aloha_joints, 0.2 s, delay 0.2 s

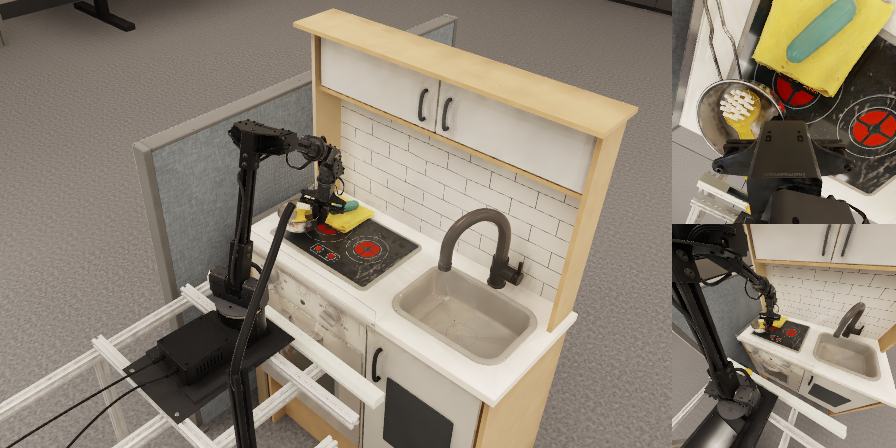R joints 17 16 18 10 57 -18, 300 118 49, -7 12 -99, 49 -86 -14, 6. Camera -480 -736 887, 56 58 -60, 72 -70 0
[0.302, 0.283, 0.310, 0.178, 0.998, -0.317, 0.11]

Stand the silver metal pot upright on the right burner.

[0.300, 0.255, 0.314, 0.159, 0.991, -0.299, 0.00]
